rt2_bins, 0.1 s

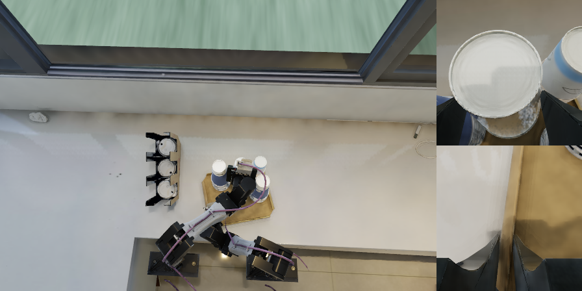R 220 78 26, 81 34 -48, 35 -93 -8, 13. L 393 -64 174, 93 -9 -37, -10 -99 -2, 71. Camera 0 -1 1362, 39 3 -92, 4 -100 -2

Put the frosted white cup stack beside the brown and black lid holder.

0 128 128 128 128 128 128 254 127 128 128 129 127 127 168
